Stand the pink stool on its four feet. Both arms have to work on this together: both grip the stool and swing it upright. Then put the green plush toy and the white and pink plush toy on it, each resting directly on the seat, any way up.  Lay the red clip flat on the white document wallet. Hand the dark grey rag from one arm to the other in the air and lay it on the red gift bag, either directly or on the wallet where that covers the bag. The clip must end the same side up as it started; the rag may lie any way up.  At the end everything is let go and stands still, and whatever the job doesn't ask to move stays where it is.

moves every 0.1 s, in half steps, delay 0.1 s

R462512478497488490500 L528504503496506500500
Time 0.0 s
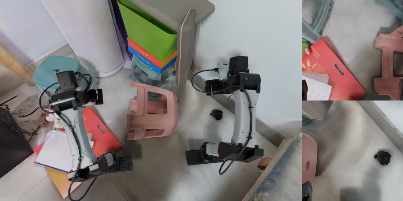C563 R579671353494590544599502510098 L428666340496586552600501508098

R424524457496476479500 L555506508490510497500
R404522443501468472500 L575510510486514498500
R412512442511472471500 L577506517488512501500
R425508449517474472500 L573498516491508505500
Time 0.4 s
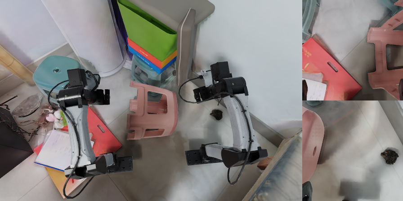C563 R561676345494592539594492533098 L440669342502589545600499496098

R432510456521476474500 L571496516493508507500
R438512461527476477500 L569496516495506509500
R442510461530476479500 L569498516497506512500
R446508462532476483500 L569498516498506514500
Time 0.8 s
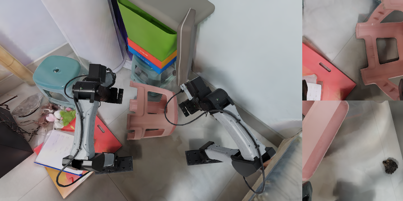C563 R546681336495589546581477553098 L454670344503592540599503485098

R445508466536478488500 L569498516500506514500
R445510466539478492500 L566498517502504514500
R445510466541478496500 L566498517502502514500
R443510466544482501500 L568500518504500515500
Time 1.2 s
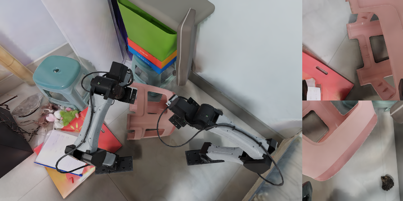C563 R533685327488581558566463565098 L468671345500592538597510476098

R441510465547484507500 L568502520507498513500
R439512465549488515500 L568504518509496513500
R440512463548490521500 L568504518511494511500
R440512461547496529500 L570504518513492509500
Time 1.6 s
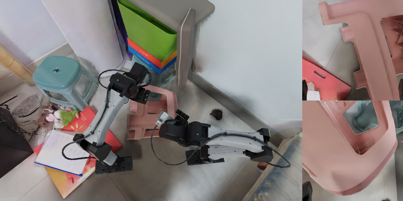C563 R519692318473566570556452567098 L481674347496592539595516472098

R440512461544500535500 L570506520513488509500
R444518464540508539500 L570508518515486508500
R450520464536512542500 L571512516515484506500
R455520467529516547500 L569514514516482504500
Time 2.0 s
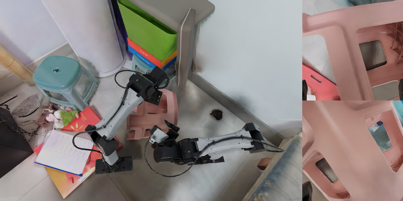C563 R506698308458547578562452562098 L495678348491590542594522473098

R461520470524518553500 L571514514516480502500
R466522476520520555500 L571516510516480500500
R472526479516520554500 L572520506516480498500
R477528485510520551500 L568522500516478498500
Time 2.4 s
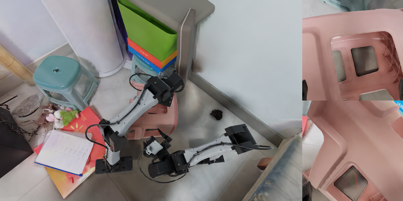C563 R497705302452528583577467555098 L507682348487588545595524479098

R481530488506520551500 L568524500517478496500
R485532494505520549500 L569528498517478496500
R486536496501520546500 L567530495517478496500
R489538505500518538500 L565532493517478494500
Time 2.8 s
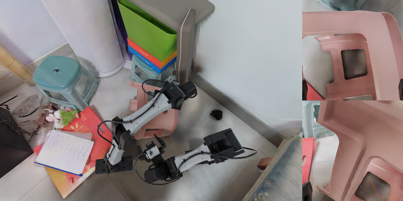C563 R491712299453516587587490549098 L519688346485586548596524487098

R489536509498518538500 L559534492515480494500
R492530517499516528500 L547532497515482494500
R496526522500514520500 L538526504515484494500
R499514530503512510500 L523524513513488495500
